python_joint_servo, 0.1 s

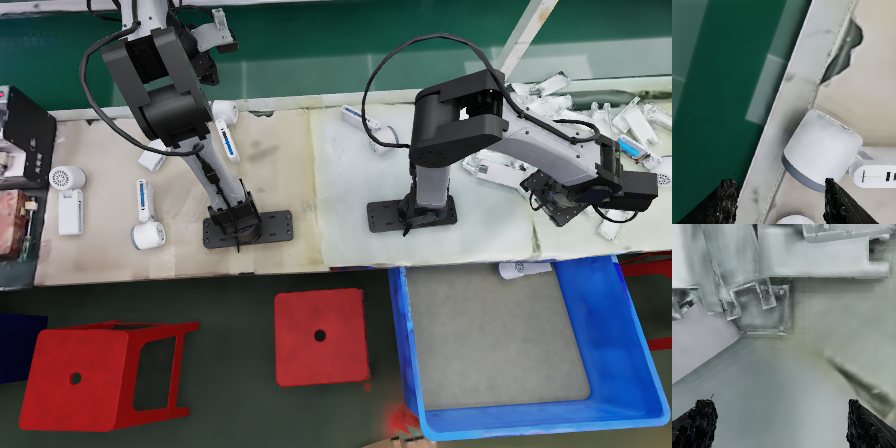R joints -105 78 53 -56 -17 -45, -17 -441 101, 23 -23 -94, -85 -53 -8, 64. L joints 15 103 85 -71 15 86, 333 233 124, 7 -24 -97, -95 -32 1, 43. Camera -247 12 859, 27 -3 -96, -10 -100 0
right.servo_j([-1.831, 1.360, 0.930, -0.970, -0.292, -0.789])
right.gripper.move(0.064)
left.servo_j([0.258, 1.806, 1.488, -1.240, 0.254, 1.499])
left.gripper.move(0.043)

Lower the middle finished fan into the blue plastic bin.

right.servo_j([-1.657, 1.258, 0.902, -1.012, -0.239, -0.652])
right.gripper.move(0.065)
left.servo_j([0.392, 1.814, 1.502, -1.232, 0.256, 1.477])
left.gripper.move(0.044)
